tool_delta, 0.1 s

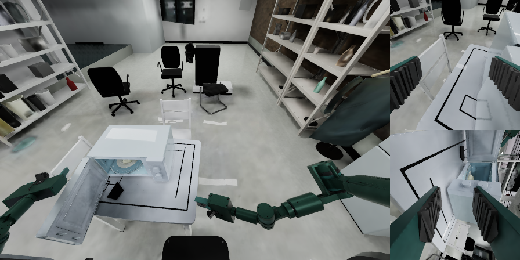R 15 713 235, -86 37 36, -34 -93 15, 34. L -697 608 334, -32 40 86, 94 -1 35, 76. Base. Camera 877, 0 69 73, 100 1 0

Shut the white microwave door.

R500500500500500500499 L488502503499492501499 B500500500
